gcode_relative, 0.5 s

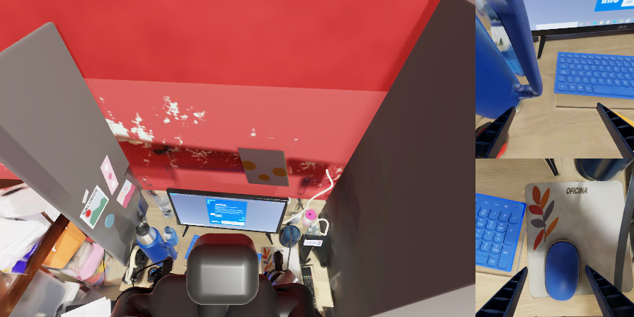R 206 -238 71, 40 -3 -92, -6 -100 1, 75. L 234 214 114, 80 -13 -59, -16 -99 0, 101. Camera -88 -57 1255, 65 -1 -76, -1 -100 1

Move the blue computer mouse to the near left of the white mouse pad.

T1 G91 G1 X6.9 Y7.6 Z10.6 A0.2 B-1.9 C2.6 S75.5
